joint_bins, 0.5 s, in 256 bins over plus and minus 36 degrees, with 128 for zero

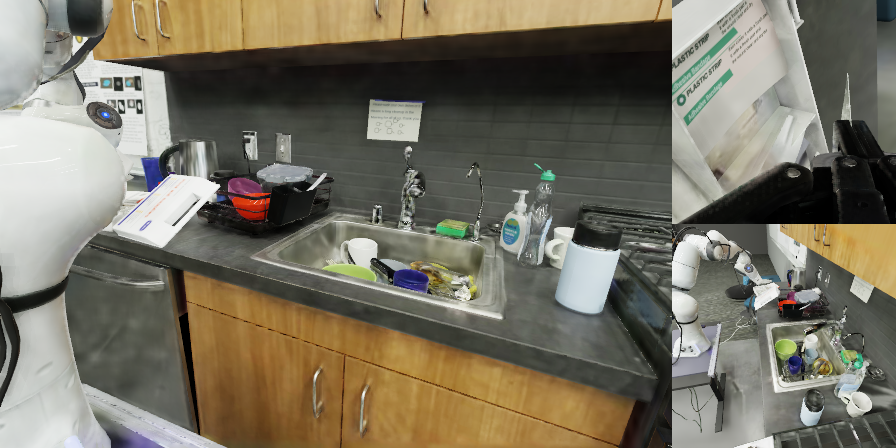R joints 40 31 15 -99 95 170 -24, 494 620 261, 24 77 -59, 19 56 80, 3. Camera -143 -394 465, 90 32 -30, 34 -94 3

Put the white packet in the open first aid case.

127 143 127 137 168 125 83 0
